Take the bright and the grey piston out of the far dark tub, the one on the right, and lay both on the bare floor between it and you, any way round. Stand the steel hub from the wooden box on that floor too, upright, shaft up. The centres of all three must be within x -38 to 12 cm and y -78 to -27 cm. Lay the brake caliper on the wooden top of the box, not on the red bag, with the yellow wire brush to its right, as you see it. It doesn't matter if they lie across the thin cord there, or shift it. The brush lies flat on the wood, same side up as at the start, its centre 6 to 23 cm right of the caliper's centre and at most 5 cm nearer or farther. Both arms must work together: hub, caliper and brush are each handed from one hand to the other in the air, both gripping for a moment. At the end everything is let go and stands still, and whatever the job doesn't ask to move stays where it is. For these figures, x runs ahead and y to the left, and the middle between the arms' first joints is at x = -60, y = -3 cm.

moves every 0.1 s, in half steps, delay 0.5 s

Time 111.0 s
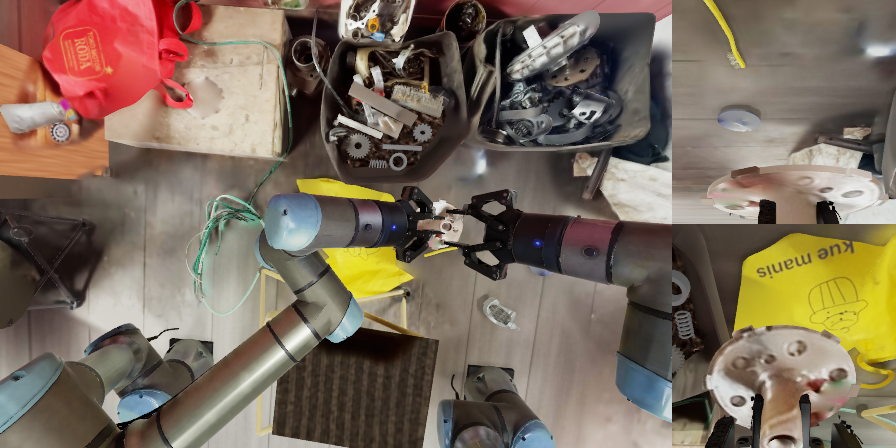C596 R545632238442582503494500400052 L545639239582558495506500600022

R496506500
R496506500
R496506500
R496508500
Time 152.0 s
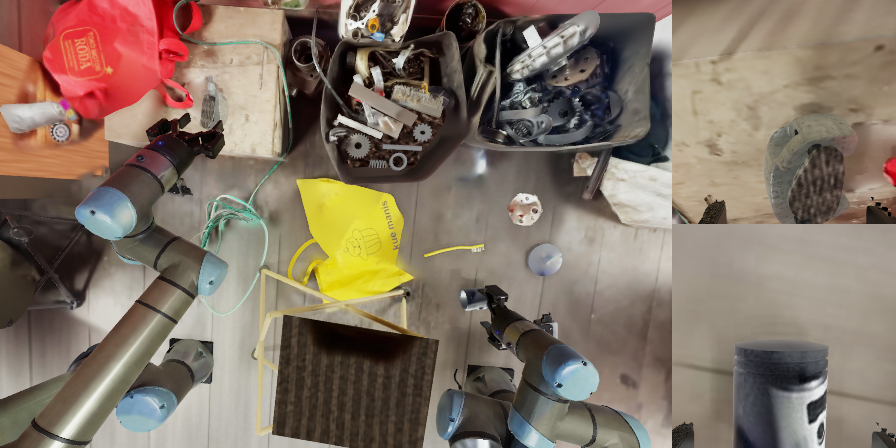C596 R595698177499600500511500401088 L419667295516573566403500524072

R427480632484484564500
R432480649488488569500
R447484639492492561500
R468490599497496542500
R486496546499498520500
R498498512
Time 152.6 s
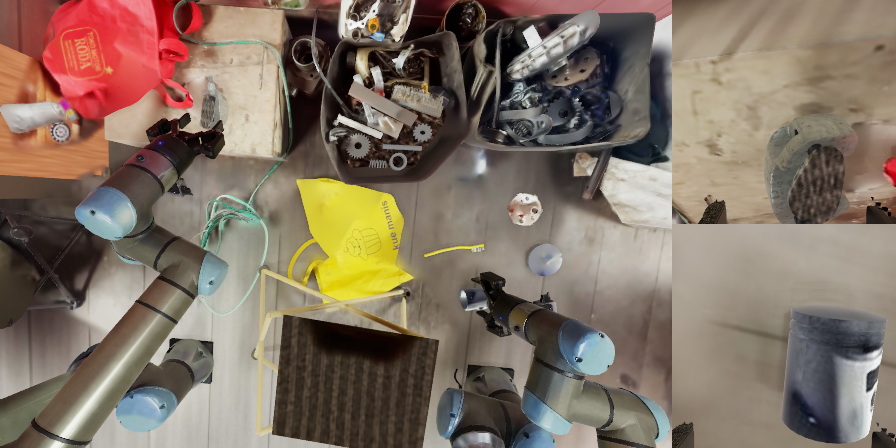C596 R587696189481598493518497402088 L419667295516573566403500524072

hold
hold
hold
hold
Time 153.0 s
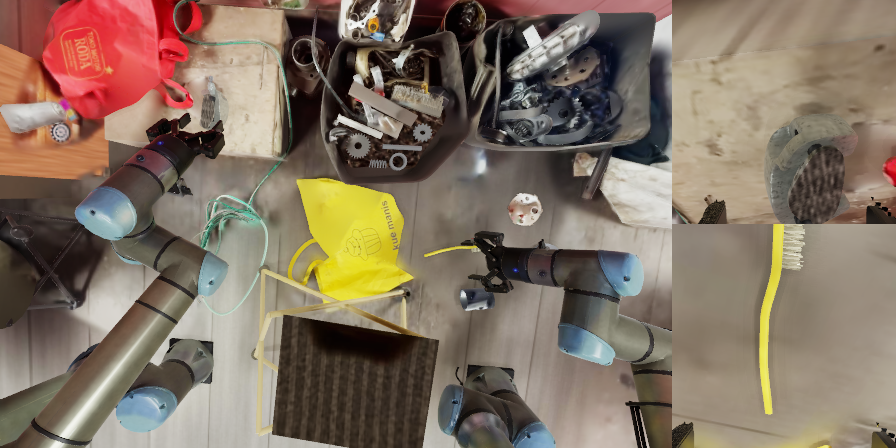C596 R578693211449585487524500403088 L419667295516573566403500524072

R505512502502500493460
R510522503502502488460
R510532503502502484460
R509532501503502486464
R507532502504500483479
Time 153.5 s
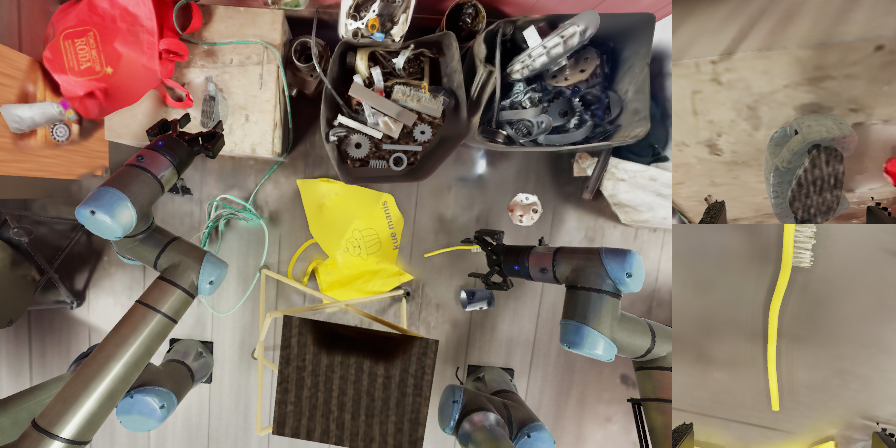C596 R578693212448585487524500403088 L419667295516573566403500524072

R507532502503500486490
R507532502502500484500
R506532500503500486500
R504532500503500490500
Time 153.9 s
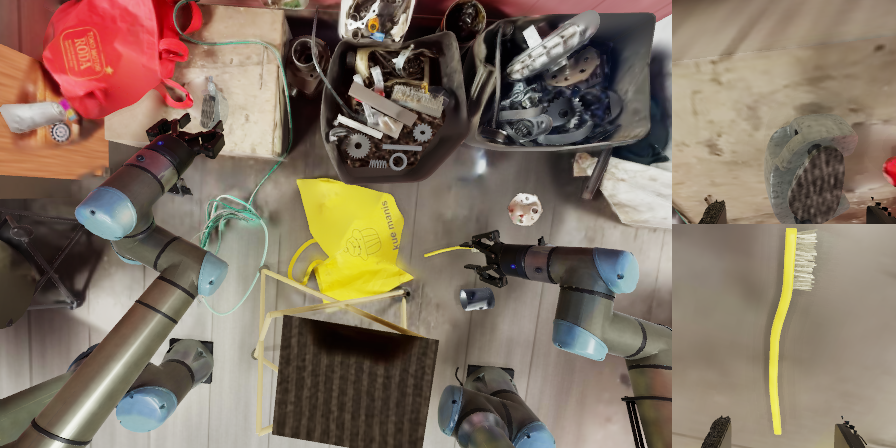C596 R580697212455588489523500403050 L419667295516573566403500524072

R504532499
R502532499
R504532499
R502532499
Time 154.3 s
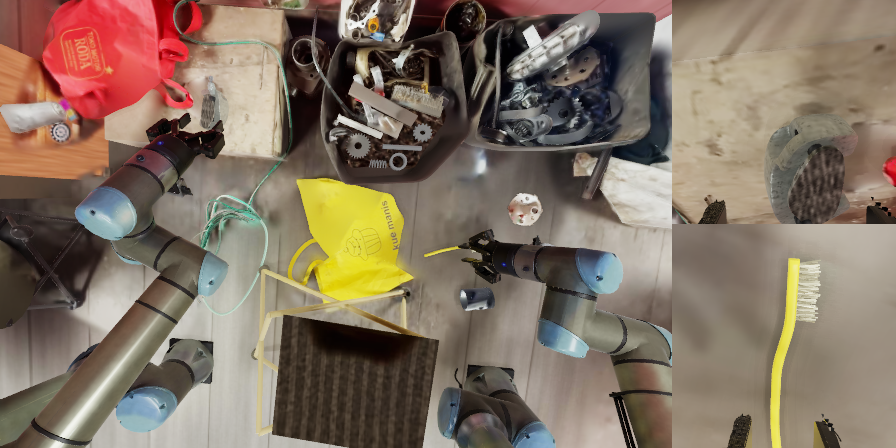C596 R582702213464593492523500403034 L419667295516573566403500524072

R502532499
R499522498
R501516497
R501512497
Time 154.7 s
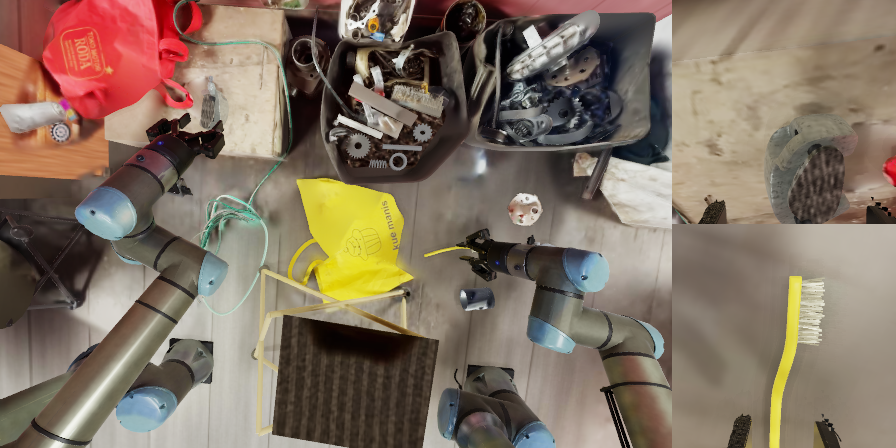C596 R583708213466594493523500403034 L419667295516573566403500524072

R501514497
R499514498
R499510498
R499506498
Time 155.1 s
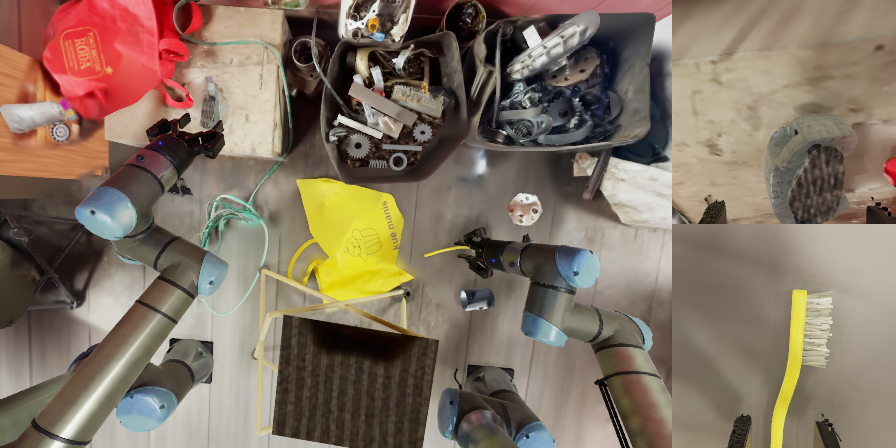C596 R583712214466594493523500403034 L419667295516573566403500524072

R499502498499500498466
R499502498499500498466
R499502498500500500468
R500502500500500500483
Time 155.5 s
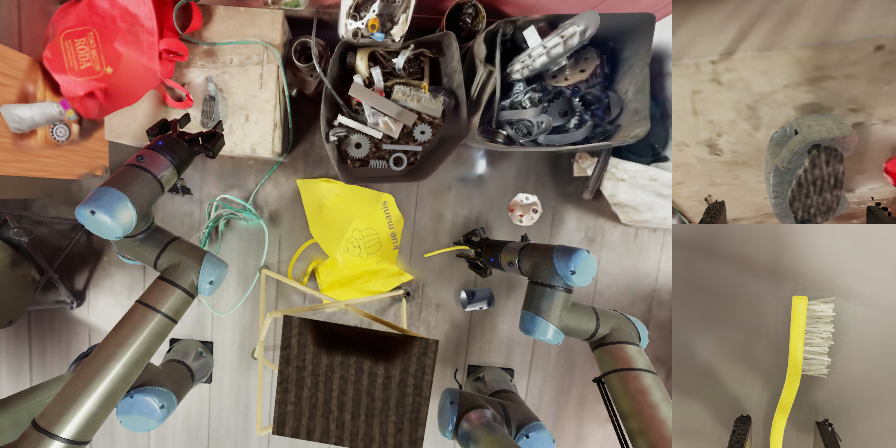C596 R583715214466594493523500403034 L419667295516573566403500524072

R500502500500500500492
R500500500500500500492
R500488500500500500492
R499478498
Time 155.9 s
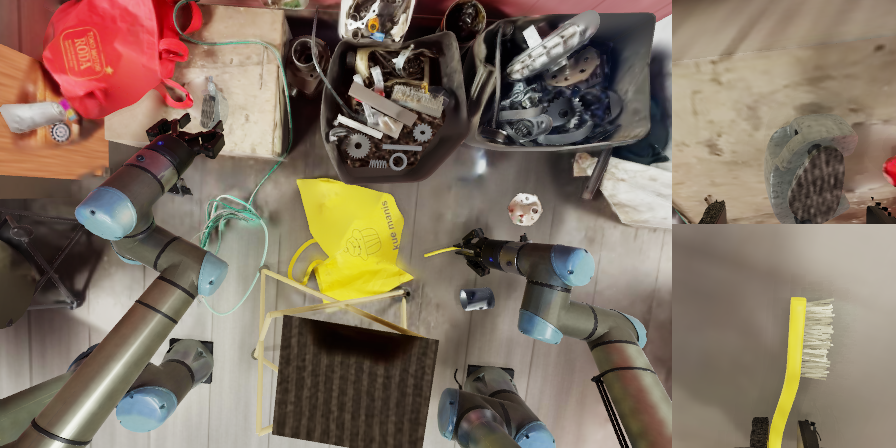C596 R583715213467594492523500403013 L419667295516573566403500524072

R500468500
R501466502
R501464504
R501466502
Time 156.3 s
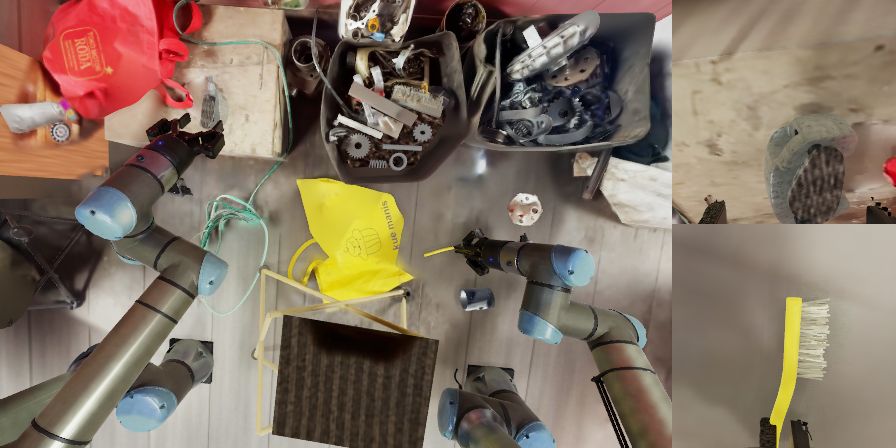C596 R583715213466594492523500403009 L419667295516573566403500524072

R501478502
R501490502
R501496502
R501496502
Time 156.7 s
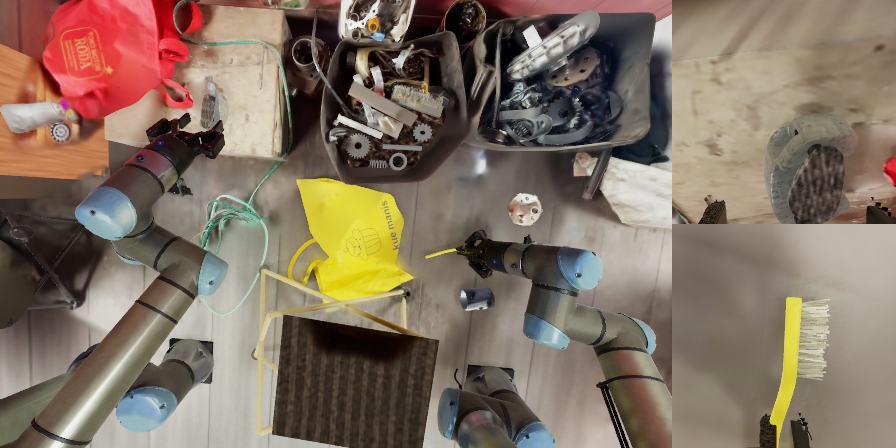C596 R583710213466594492523500403009 L419667295516573566403500524072

hold
hold
hold
R495492510
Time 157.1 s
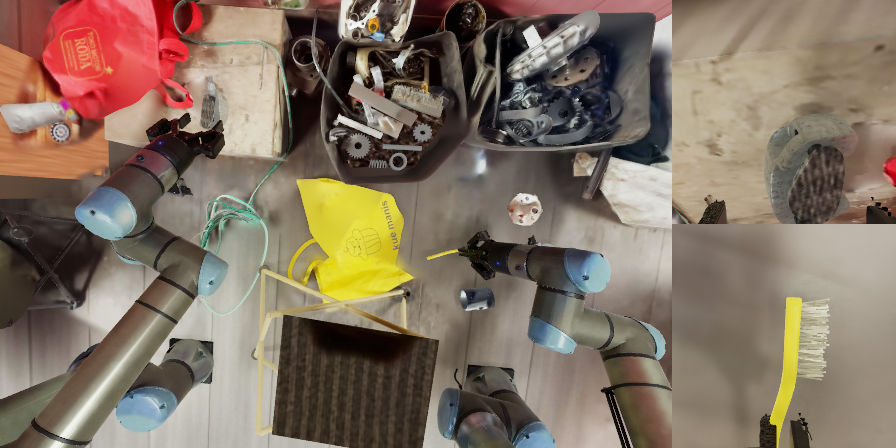C596 R583707213466594492523500403009 L419667295516573566403500524072

R485470532499504498492
R467436563499508498492
R444402587499514498492
R422374597499516498492
R401352597500518500492
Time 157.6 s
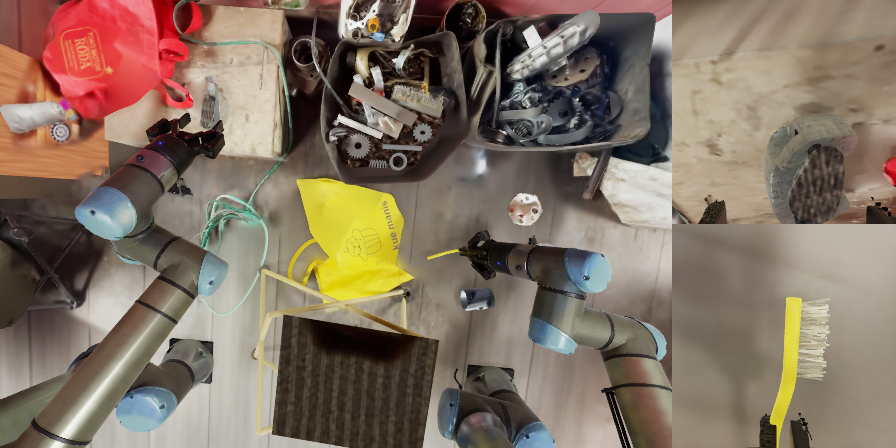C596 R583706213467594493522500403009 L419667295516573566403500524072

R385336586500518500492
R378330567501518502492
R380336545499516503492
R393356527499514503492
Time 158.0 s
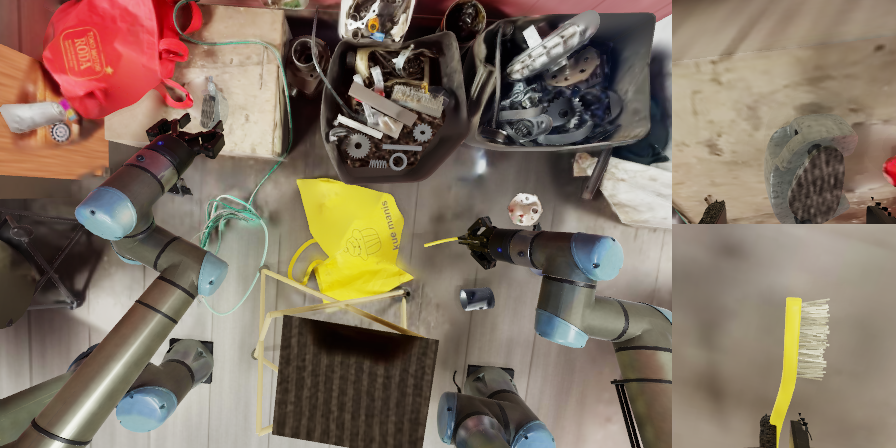C596 R576693226467594494517500401009 L419667295516573566403500524072

R413386513499510503492
R444430505500506500492
R475470501
R494496500
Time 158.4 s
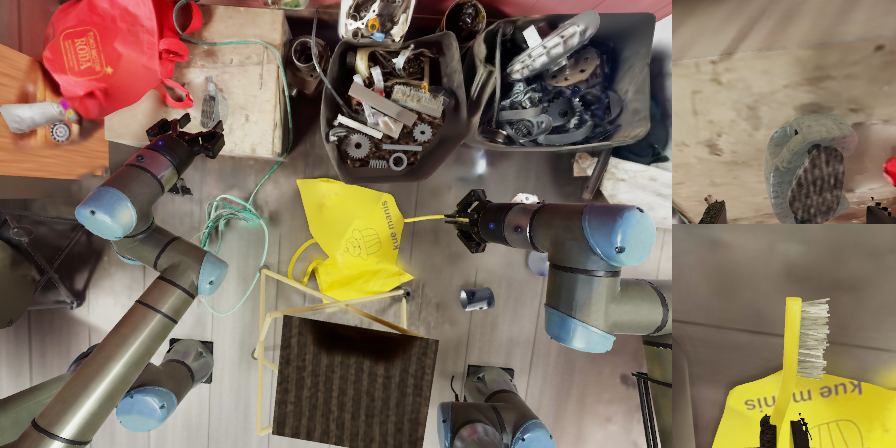C596 R555662240467594499505500400009 L419667295516573566403500524072

hold
hold
hold
hold
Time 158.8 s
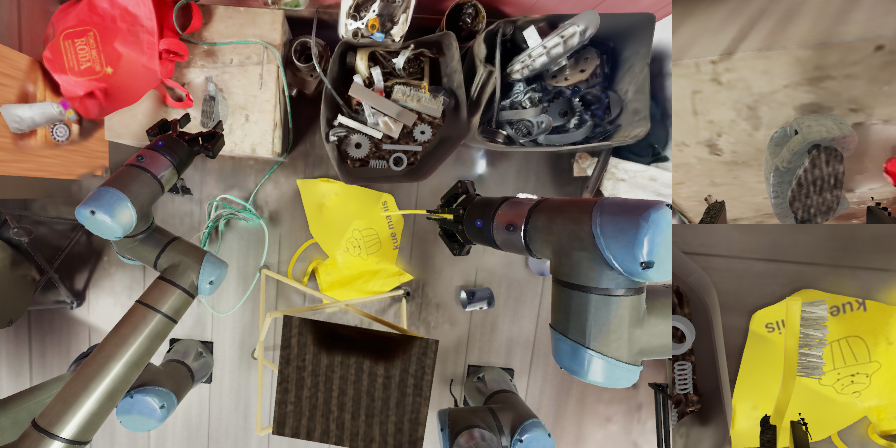C596 R541643243466594501499500400009 L419667295516573566403500524072

L513498501498504501500
L549492500497514503500
L603484498493530509500
L653476489490546513500
L691466477487560516500
L719454455487570516500
L735444431487578516500
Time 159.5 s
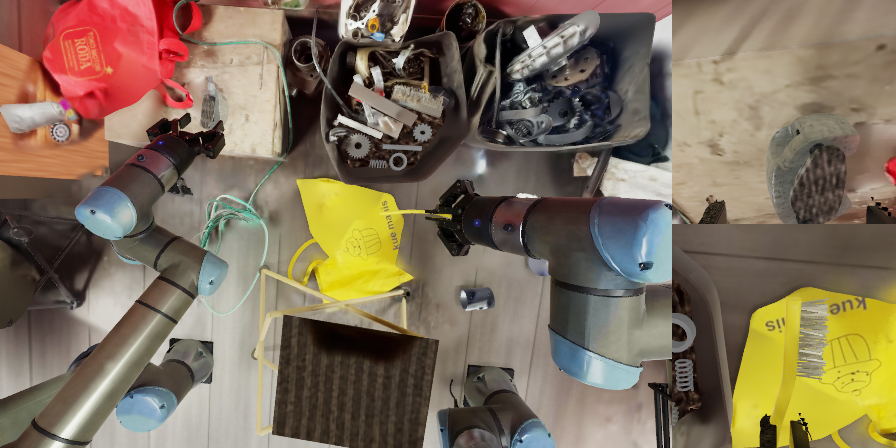C596 R540643243466594501499500400009 L421667295517574566403500525072

L736434407486580514500
L728428385488582513500
L710424366489580511500
L684424357490576508500
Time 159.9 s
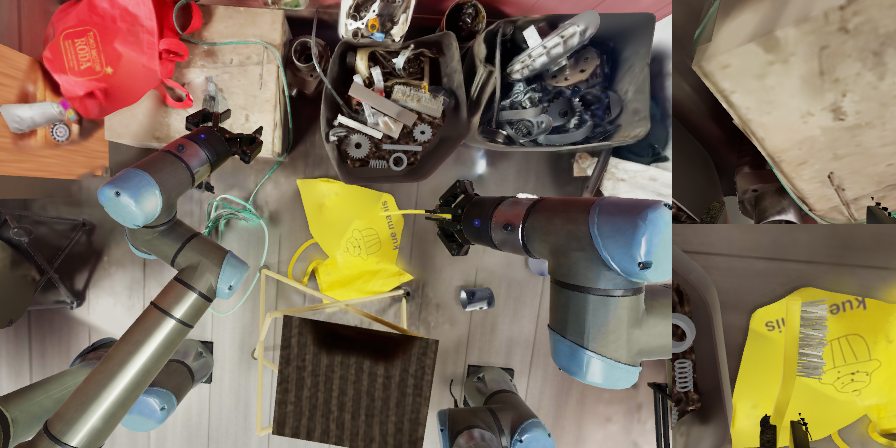C596 R540643243466594500499500400009 L449661292529579553416495553072

L653428360491566504500
L619438376493556503500
L586452402494542502500
L551472437496526501500
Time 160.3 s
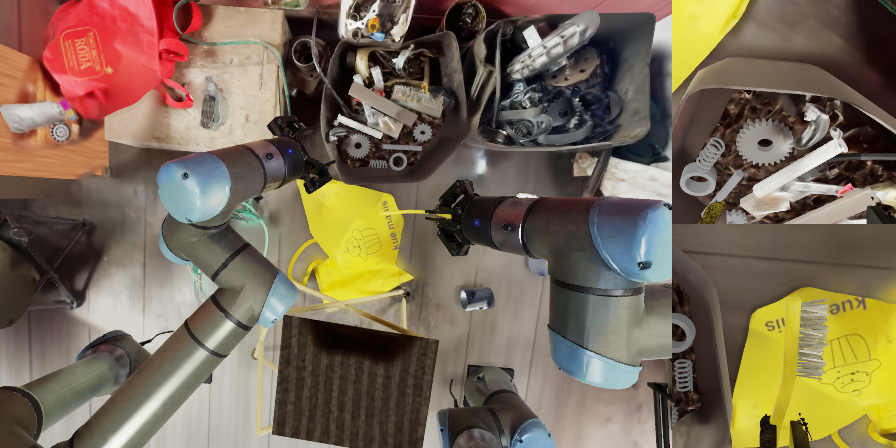C596 R540643243466594500499500400009 L492649274543586528454495588072

L521490472498510501500
L504500494
hold
hold
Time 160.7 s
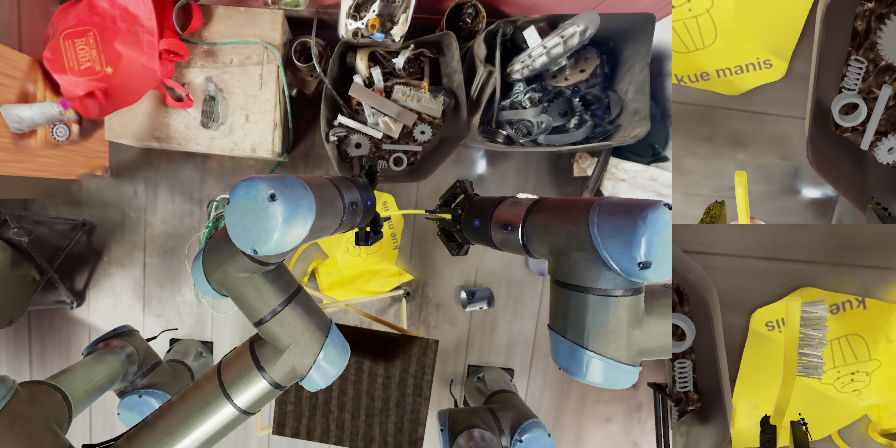C596 R540643243466594500499500400009 L519635249547588504493499600072

hold
hold
L504512500499500498463
L509520501500500496463
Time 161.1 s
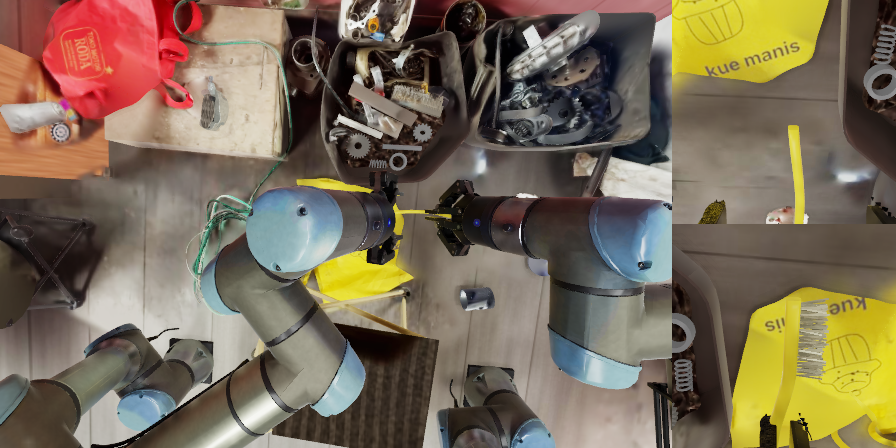C596 R540643243466594500499500400009 L524633244547588500501500600072

L512528502500500496465
L512528502500498496482
L511528500
L512526497
L513526499
L513528499
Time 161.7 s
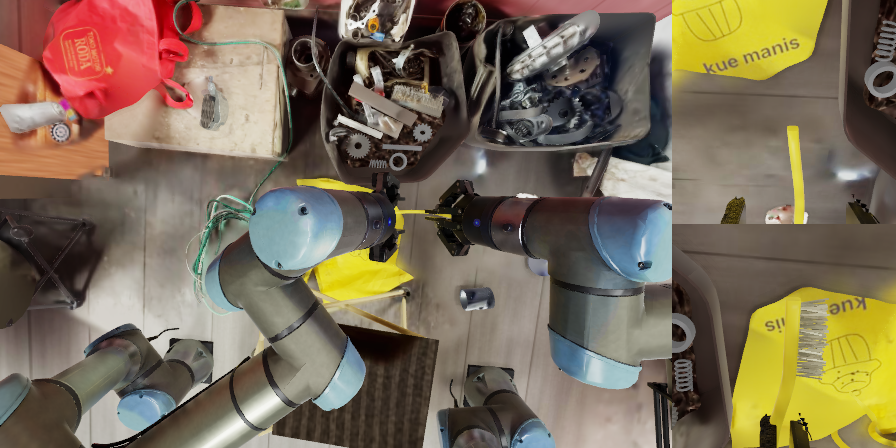C596 R540643243466594500499500400009 L524634244548588500501500600054

L511524500
L508518499
L504510500
L502506499
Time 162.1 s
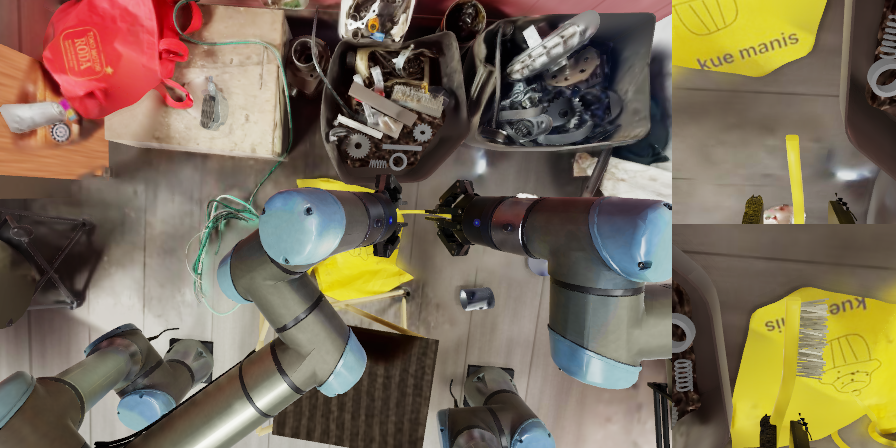C596 R540643243466594500499500400009 L527639244550587500500500600036

L500504500500500500464
L500504500500500500464
L500502500500500500465
L500500500500500500482
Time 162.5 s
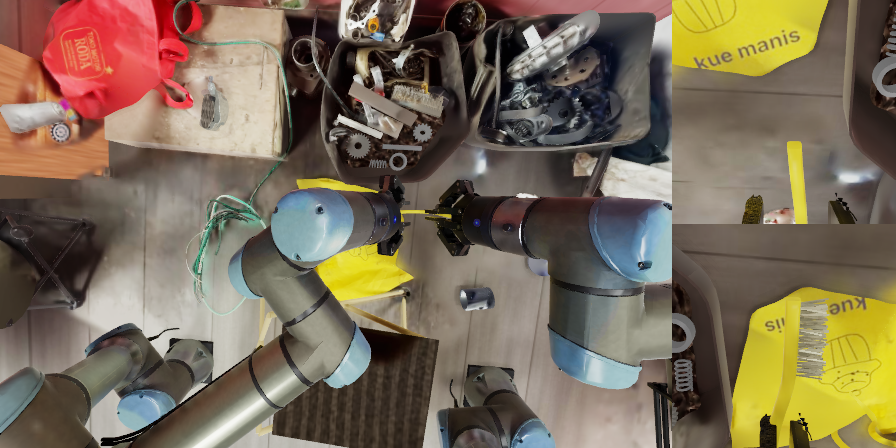C596 R540643243466594500499500400009 L529643244550587500500500600036

L500500500500500500491
L500500500500500500491
L500500500500500500491
hold
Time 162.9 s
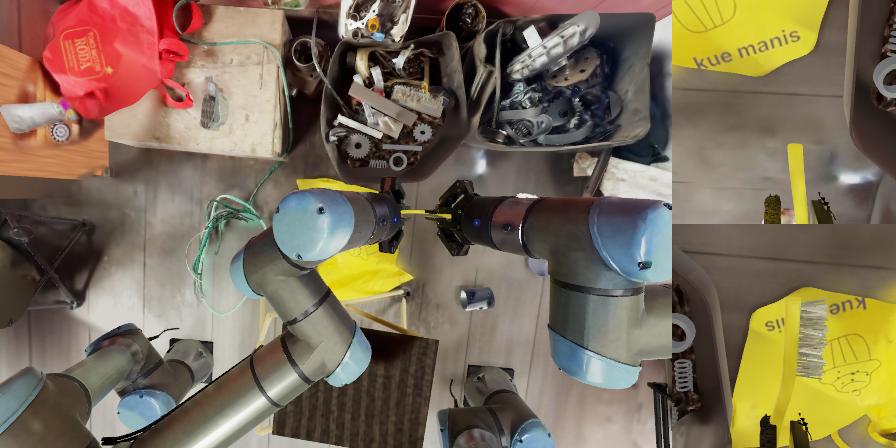C596 R540643243466594501499500400009 L529643244550587500500500600013

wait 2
R499500498498500501526
R499498498498500501526
R500498500500500500526
R501496504502500499514
R505490502
R507482497
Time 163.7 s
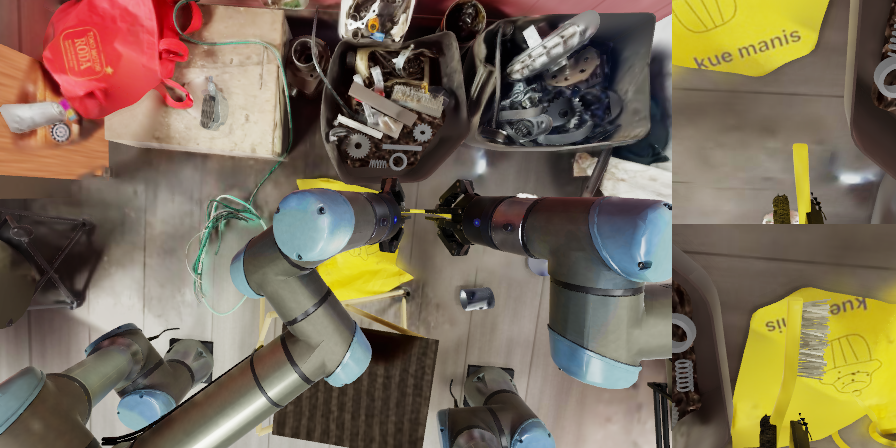C596 R540643243466594500499500400009 L529643244550587500500500600009

R508480499
R509476501 L490494502
R509474501 L480488504
R515468500501500502540 L473482502
